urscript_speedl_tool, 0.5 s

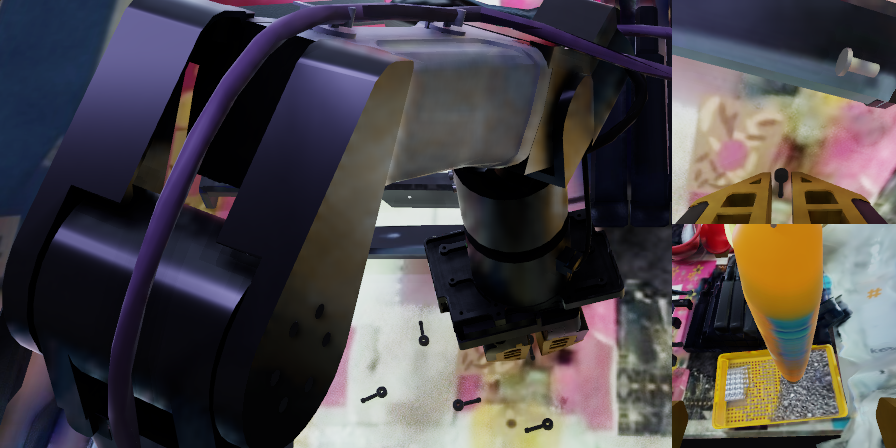R 254 402 271, 10 56 82, 99 1 -12, 93. L -6 701 393, 0 100 0, 99 0 15, 5. Camera 714, -15 81 57, 98 18 0

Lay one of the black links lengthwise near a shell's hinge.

speedl(in_tool([0.000, 0.000, 0.000, 0.00, 0.00, 0.00]), a=5) # right
rq_move(0) # right
speedl(in_tool([0.017, -0.007, -0.071, 0.02, 0.00, 0.12]), a=5) # left
rq_move(249) # left
